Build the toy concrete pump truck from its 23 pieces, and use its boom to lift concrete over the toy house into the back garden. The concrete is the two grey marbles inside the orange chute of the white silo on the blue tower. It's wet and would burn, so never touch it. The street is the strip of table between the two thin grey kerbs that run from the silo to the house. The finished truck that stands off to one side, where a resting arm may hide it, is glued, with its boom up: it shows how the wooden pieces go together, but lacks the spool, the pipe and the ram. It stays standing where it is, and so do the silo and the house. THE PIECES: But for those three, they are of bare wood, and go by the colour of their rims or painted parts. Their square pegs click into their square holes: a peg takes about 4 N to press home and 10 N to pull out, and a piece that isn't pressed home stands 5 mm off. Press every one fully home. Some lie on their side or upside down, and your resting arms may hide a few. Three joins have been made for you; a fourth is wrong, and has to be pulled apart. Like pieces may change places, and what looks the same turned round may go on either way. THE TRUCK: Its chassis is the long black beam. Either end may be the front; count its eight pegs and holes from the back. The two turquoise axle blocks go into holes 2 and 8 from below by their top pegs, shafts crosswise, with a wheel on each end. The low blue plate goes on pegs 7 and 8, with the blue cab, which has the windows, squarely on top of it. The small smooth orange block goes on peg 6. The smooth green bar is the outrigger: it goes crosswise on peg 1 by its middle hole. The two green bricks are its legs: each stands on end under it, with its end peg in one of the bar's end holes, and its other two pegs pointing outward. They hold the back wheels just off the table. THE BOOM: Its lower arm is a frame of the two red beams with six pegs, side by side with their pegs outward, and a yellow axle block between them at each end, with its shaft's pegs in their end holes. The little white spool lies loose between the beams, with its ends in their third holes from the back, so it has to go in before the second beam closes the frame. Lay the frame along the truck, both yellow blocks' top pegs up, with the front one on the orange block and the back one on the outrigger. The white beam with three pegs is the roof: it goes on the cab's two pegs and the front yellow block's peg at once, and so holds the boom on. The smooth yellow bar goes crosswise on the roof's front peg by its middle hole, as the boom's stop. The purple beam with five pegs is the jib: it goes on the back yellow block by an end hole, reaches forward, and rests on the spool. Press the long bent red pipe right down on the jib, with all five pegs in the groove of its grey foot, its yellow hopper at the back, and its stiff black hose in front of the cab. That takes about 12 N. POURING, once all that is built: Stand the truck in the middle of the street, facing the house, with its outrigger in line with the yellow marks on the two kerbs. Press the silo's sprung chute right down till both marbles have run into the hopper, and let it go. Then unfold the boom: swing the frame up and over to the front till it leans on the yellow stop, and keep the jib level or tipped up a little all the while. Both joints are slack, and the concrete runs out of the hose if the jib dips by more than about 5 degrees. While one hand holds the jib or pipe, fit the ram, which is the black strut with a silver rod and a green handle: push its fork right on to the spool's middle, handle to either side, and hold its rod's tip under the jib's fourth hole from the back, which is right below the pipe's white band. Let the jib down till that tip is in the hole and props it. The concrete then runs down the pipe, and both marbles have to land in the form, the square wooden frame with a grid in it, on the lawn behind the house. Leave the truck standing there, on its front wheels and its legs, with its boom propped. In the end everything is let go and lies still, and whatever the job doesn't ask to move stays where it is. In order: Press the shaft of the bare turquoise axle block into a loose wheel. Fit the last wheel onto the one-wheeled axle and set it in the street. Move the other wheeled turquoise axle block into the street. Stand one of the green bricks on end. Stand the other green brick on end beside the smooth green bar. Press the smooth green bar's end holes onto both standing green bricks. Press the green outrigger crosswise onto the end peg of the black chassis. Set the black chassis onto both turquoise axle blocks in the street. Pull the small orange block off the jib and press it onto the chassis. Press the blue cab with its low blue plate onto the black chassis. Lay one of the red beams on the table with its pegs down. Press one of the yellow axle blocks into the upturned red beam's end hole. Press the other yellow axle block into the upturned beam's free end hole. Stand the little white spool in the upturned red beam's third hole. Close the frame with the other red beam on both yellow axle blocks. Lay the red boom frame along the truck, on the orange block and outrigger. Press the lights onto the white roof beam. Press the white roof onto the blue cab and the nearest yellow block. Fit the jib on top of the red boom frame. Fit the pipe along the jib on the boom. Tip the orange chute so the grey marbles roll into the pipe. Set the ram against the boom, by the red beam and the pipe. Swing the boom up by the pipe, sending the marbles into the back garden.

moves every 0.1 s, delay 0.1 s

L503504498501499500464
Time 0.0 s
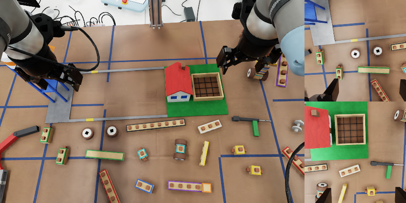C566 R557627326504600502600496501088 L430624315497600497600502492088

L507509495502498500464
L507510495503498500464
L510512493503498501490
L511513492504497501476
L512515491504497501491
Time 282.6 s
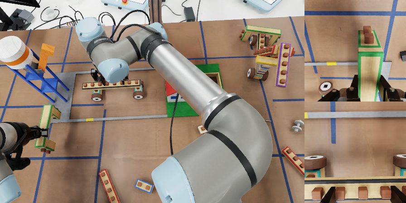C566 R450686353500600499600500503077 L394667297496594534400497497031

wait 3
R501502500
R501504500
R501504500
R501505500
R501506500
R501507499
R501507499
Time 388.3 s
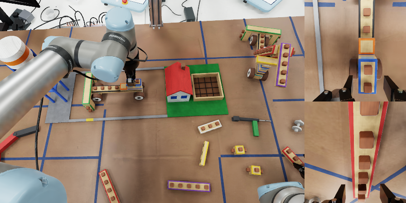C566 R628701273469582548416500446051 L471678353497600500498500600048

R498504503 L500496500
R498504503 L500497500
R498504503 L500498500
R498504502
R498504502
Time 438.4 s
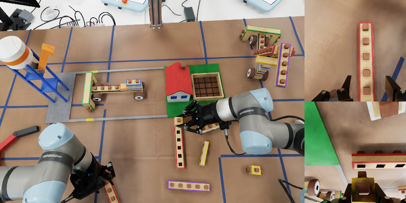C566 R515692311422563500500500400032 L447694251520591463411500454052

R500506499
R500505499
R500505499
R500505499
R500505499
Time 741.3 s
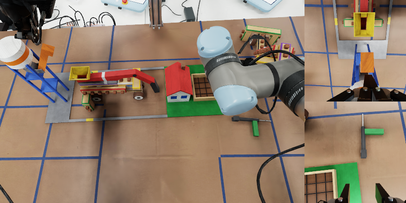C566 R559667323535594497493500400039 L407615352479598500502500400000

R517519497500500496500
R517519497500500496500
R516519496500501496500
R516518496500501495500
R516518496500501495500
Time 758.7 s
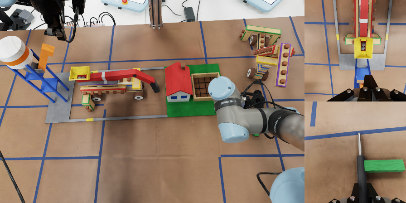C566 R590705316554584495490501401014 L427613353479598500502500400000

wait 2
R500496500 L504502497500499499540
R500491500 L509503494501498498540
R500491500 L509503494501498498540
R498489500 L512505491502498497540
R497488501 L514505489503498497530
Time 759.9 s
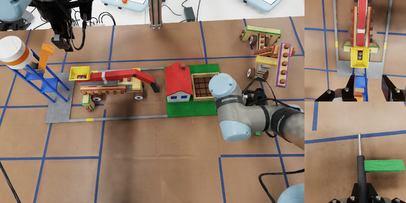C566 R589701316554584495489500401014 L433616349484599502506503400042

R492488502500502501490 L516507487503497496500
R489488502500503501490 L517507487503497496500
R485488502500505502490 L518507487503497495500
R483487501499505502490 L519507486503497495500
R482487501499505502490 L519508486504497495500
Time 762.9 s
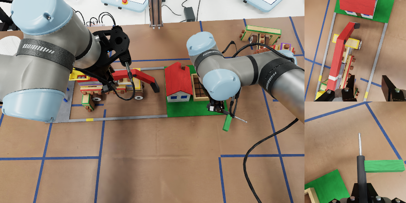C566 R557680318536589472457489410014 L465629325511597521528517406042

R477488501498506503490 L519508486504497495500
R478489501499506502490 L517507487503497496500
R478489501499506502490 L517507487503497496500
R478489501499506502490 L517507487503497496500
R478489501499506502490 L518508487503497495500
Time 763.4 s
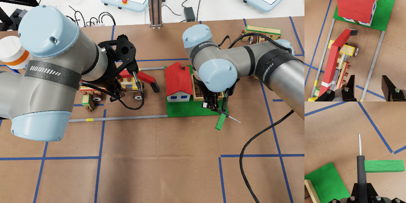C566 R550676318532589469452487413014 L471631321515596525532519407042

R477489501498506503490 L518508486503497495500
R477489501498506503490 L518508486503497495500
R476488501498507503490 L519508486503497495500
R476488501498507503490 L519508486504497495500
R478489500499506502490 L517507487503498496500
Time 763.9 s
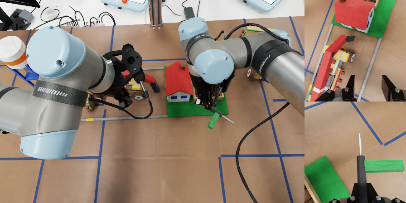C566 R544673318527590465447484417014 L476633317519594528536520409042

R478489500499506502490 L517507487503498496500
R478489500499506502490 L517507487503497496500
R478489501498506503490 L518508486503497495500
R477489501498506503490 L518508486504497495500
R477489501498506503490 L518508486504497495500
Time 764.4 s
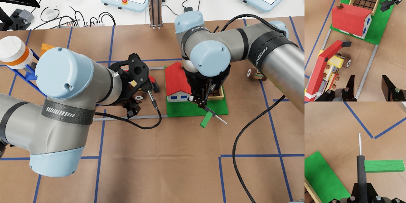C566 R537670318523590462442482421014 L481635313522592532539522411042

R477489501498506503490 L518508486504497495500
R477488501499507503490 L519508486503497495500
R478489501499506502490 L517507487503497495500
R478489501499506502490 L516507487503497496500
R478489501498506502490 L516507488503497496500
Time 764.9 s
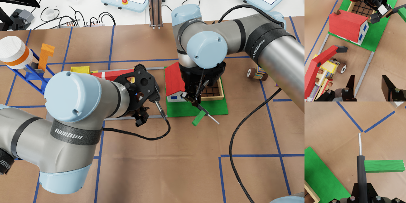C566 R531666319518590460437479425014 L487638309526590536543523413042

R477489501498506502490 L516507488503497496500
R477489501498506503490 L515507488503497496500
R477489501498506503490 L515507488503498496500
R477488501499507503490 L515507488503498496500
R477488501499507503490 L515507488503498496500
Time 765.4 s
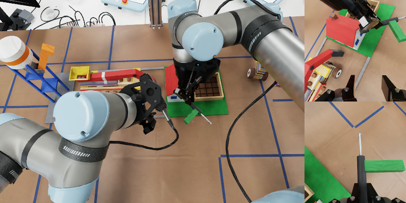C566 R525663319513589457433476430014 L492640306529587539547523415042

R478489501499506502490 L514506489502498496500
R479490501499506502490 L511505491502498497500
R480490500498505502490 L509504492501498498500
R481491500498505502490 L507504494
R482491500498505502490 L505504495501499499500
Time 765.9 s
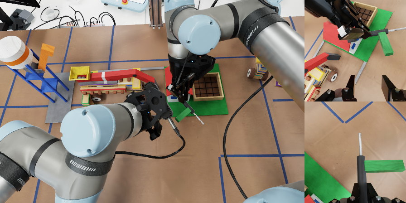C566 R518659319508589455429473435014 L496641303531585542549523416042

R483492501499505502490 L504504496
R484493501499504502490 L503503497
R486494501499504502490 L503503497501499499500
R487494501499503502490 L503503497
R488495500499503501490 L502503498
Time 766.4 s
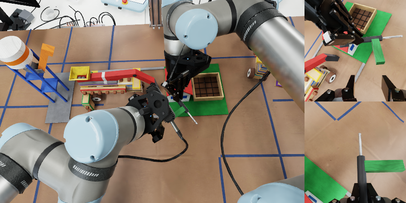C566 R514657320504589454427471438014 L497642302532585543550524417042

R489495500 L502503498
R490496500500502501490 L501502498
R491496500 L501502498
R492496500500502501490 L501502498
R493497500 L501502498
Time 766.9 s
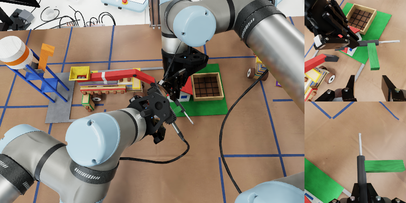C566 R511656320502588453426470440014 L498642301532584544551524417042

R494497500 L501502499
R494498501 L500502499
R494498501499501501490 L500502499
R494498501
R494498500
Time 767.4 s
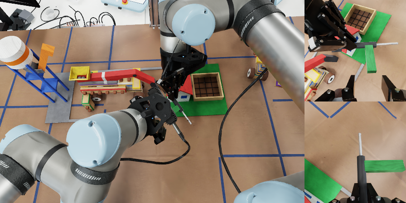C566 R510655320500588453425469442014 L498642301532584544551524417042

R495498500500502501490
R495498500
R495498500
R495498500
R495498500
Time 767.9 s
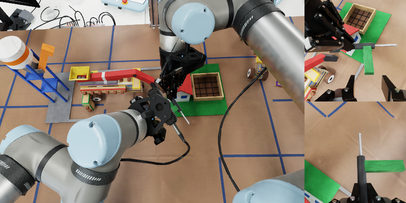C566 R509654320499588452424468443014 L498642301532584543551524417042

R494497500500501500490
R494497501
R495498500
R496499500
R497500500
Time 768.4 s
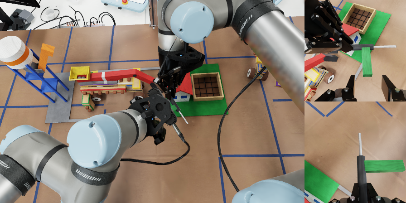C566 R507654320499588453424468444014 L498642301532584543551524417042

R498500500
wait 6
L501502502500500499500
L501504503
L503508505
L503511506501499499500
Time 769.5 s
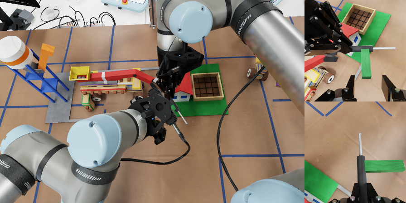C566 R507654320498588452424468444014 L498643301532584543551523417042

L504514506
L504514506
L504513505
L503512504
L503511504
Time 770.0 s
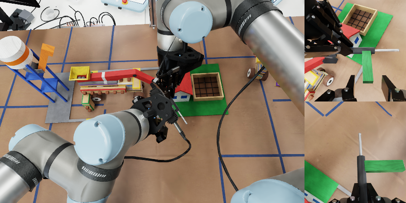C566 R507654320498588452424468444014 L499646303533583544552524418042

L503511504
L503510503
L502509503
L502508502
L502507502
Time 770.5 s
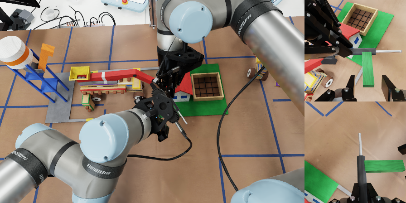C566 R507654320498588452424468444014 L500649304533583544552524418042

L502506502
L502506502
L501506502
L501505502
L501505501
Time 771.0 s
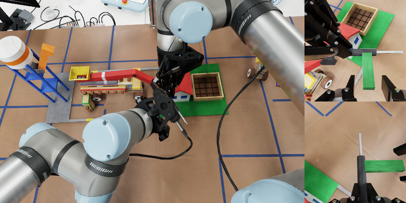C566 R507654320498588452424468444014 L501650305533583544552524418042

L501505501
L501505501
L501505501
L501505501
L501505501
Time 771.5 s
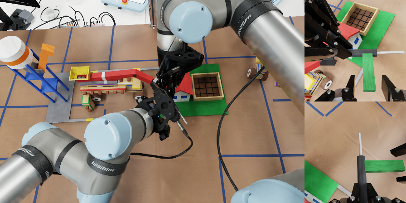C566 R507654320498588452424468444014 L501651305533583544552524418042

L501505501
L501505501
L501505501
L501504500
L501503500
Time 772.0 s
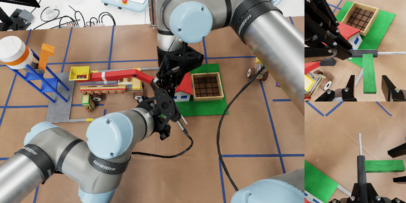C566 R507654320498588452424468444014 L502652306533583544552524418042

L500502500
hold
L500501499500500499460
L500501499500500499460
L500501499500500499460
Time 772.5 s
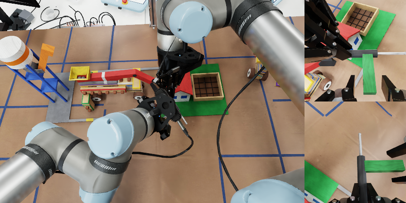C566 R507654320498588452424468444014 L502653306533583544552524418042

hold
L499500500500500500470
L499500500500500500482
L499500500500500500482
L499500500500500500482
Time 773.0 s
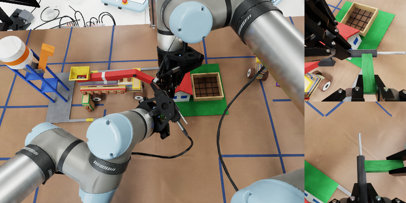C566 R507654320498588452424468444014 L502653306533583544552523418018

L500500500
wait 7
R500500500500500500516
R500500500500500500516
R500500500500500500516
R500500500500500500516
R500500500500500501510
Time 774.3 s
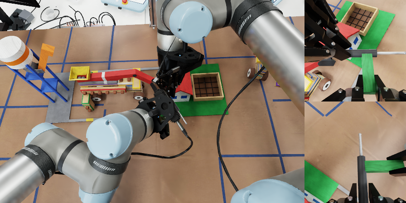C566 R507654320499588452424468444024 L502653306533583544552523418018

hold
hold
hold
hold
hold
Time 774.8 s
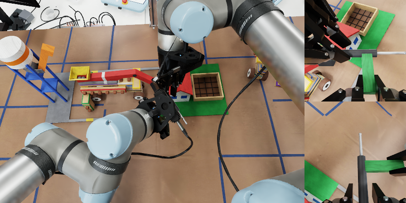C566 R507654320498588453424468444029 L502653306533583544552523418018

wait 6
R500495503
R500490505
R500485508 L500500500500499500490
R500483511 L500500500500498499490
R500481512 L500500500500497498490
R500480512 L500501500500496498490
R500483511 L500502500500497498490
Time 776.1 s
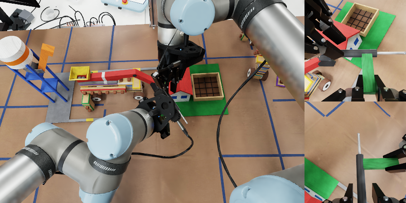C566 R507649322498588453424468444029 L502653306533583545553523418018

R496486512501498501514 L500503499500494496490
R492489513502497502514 L500503499500491494490
R488490514504495503514 L500504499500488492490
R488492513504495503514 L500504499500489493490
R485496511504494504500 L500504499500489493490
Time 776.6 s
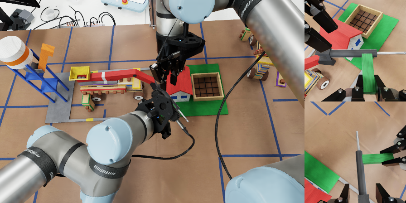C566 R505644326497589454426468442042 L502653306534581548560520423018

R483500511505493505500 L501504499500490493490
R480503511506492505500 L501504499500490493490
R478505511506491506500 L501504498500489493490
R477506511507491506500 L501504498500489493490
R481506509505493505500 L500503499500491494490
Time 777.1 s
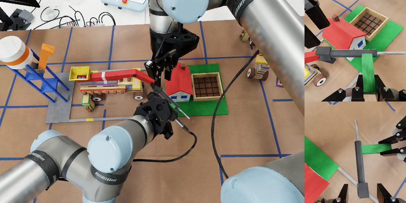C566 R501644329496591459432468435043 L503654306535578552570515430018

R481506509506492505500 L500503499500492494490
R481506508506492505500 L500503499500492494490
R480507509506492506500 L500503499500491494490
R478508509506491506500 L500504499501490493490
R478508510506491506500 L500504499501490493490
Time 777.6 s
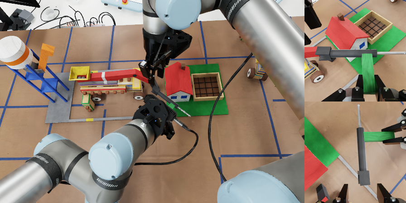C566 R495645333494593465439469427043 L503654306535576555577510437018

R481507508505492505500 L500503499500491494490
R481507508505492505500 L500503499500491494490
R480507508506492505500 L501503499500491494490
R479507508506492505500 L501503498500491494490
R478508509506491506500 L501504498500490493490
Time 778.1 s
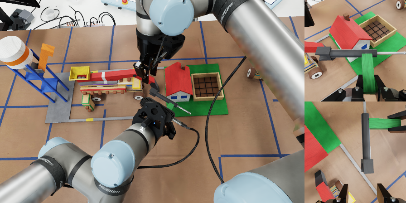C566 R489647336492595470447471420043 L503655306534573559584505445018

R477508509507491506500 L500504498500490493490
R481507508505492505500 L500503499500491494490
R481507508505492505500 L500503499500491494490
R481507508505492505500 L500503499500491494490
R479507509506492506500 L500504499500491494490
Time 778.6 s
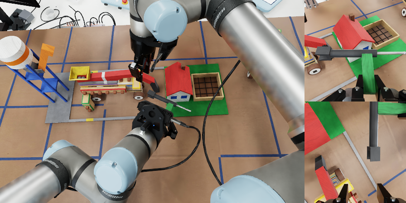C566 R484648338489596476456474414043 L503656305533571562589499454018

R478507509507491506500 L500504499500490493490
R477508509507491506500 L500504499501490493490
R481507508506492505500 L500503499501491494490
R481507508505492505500 L500503499501491494490
R480507508505492505500 L500503499500491494490
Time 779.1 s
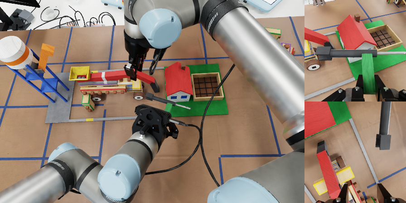C566 R478650341485597482465478409043 L503656305532568566593492463018

R479507508506492506500 L500504499500491494490
R478508509506491506500 L500504499500490493490
R477508509507491506500 L501504499500490493490
R481507508505492505500 L500503499500492494490
R481507508505492505500 L500503499500491494490
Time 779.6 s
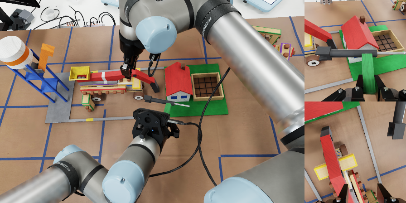C566 R472652344481597487474482405043 L504657305530566569595486472018

R481507508505492505500 L500503499500491494490
R479507508506492505500 L500503498500491494490
R479507508506492506500 L500504498500491494490
R479507508506492505500 L500504498500491494490
R481507507506492505500 L500503499500491494490
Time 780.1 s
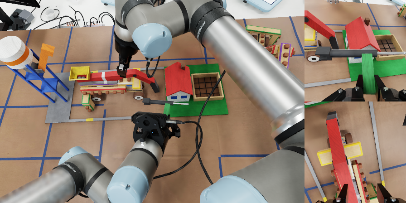C566 R466653347477597491483487402043 L504658305528564572596480481018

R482507507505493505500 L500503499500492495490
R484507506505493504500 L500503499500493495490
R485506506504494504500 L500502499500493496490
R486506505504494503500 L500502500500494496490
R487505504503495503500 L500502500500494497490
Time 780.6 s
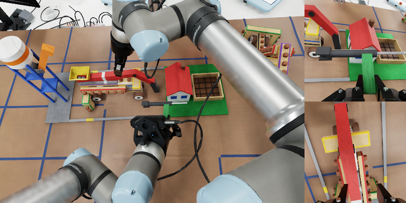C566 R461654350473596495490492401043 L504659305525563574596474489018

R488505504503495503500 L501501500501495497490
R490505503502496503500 L501501500501496497490
R491504503502496503500 L501501500501496497490
R492504503502497502500 L500501500500497497490
R492504502502497502500 L500501500500497498490
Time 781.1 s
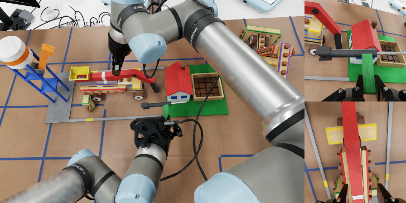C566 R458655351470595497495495400043 L504659305523561576595471494018

R493504502502497501500 L500501500500497498490
R493504501501498501500
R494504501501498501500
R495503501
R495503501 L500500500500498499490
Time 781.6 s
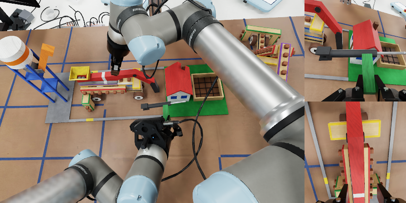C566 R457656352469595498497497400043 L504659305522561576595469497018

R495502501501498501500
R495502501
R495502501501498501500 L500500500500498499490
R495502502501498501500
R494502502
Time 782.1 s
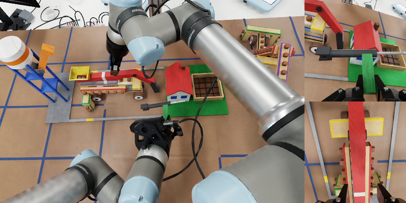C566 R456656352468595498499498400043 L504659305522560577595468499018

R494502502501498502500 L500501500500499499490
R494502501 L500501500500498499490
R494502501501498502500
R496503501
R497503500
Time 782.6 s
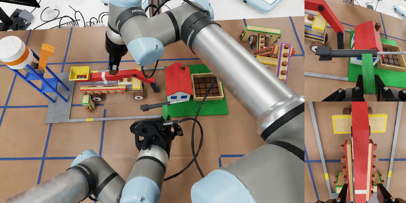C566 R454656353466594499500499400043 L504660305521560577594467501018

R498503500
R498503500
R499503500
R499502499
hold
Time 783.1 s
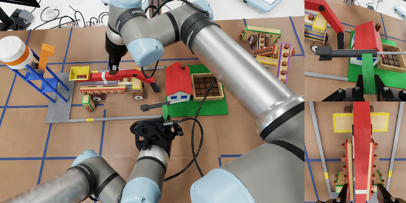C566 R454657353466594499501499400043 L504659305520560577594467501018

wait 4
R499502500
R498505501
R497509501
R496512501
R496514500
R496514500
R496513500
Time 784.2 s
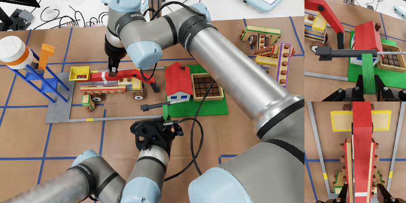C566 R453659353466594499501499400043 L504659305520560577594467501018

R496512500
R496511500
R496511500
R497510500
R497509501
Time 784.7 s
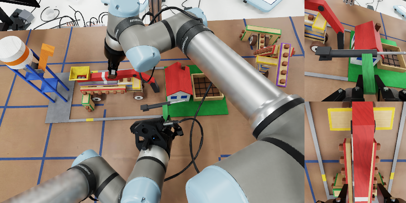C566 R451663353466594499501499400043 L504659305520560577594467501018

R498507501
R498507501
R498506500
R498506500
R499506500
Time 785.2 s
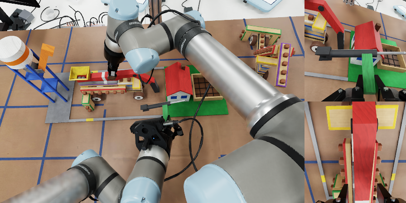C566 R450665353466594499501499400043 L504659305520560577594467501018

R499505500
R499505500
R499505501
R499505501
R499504501
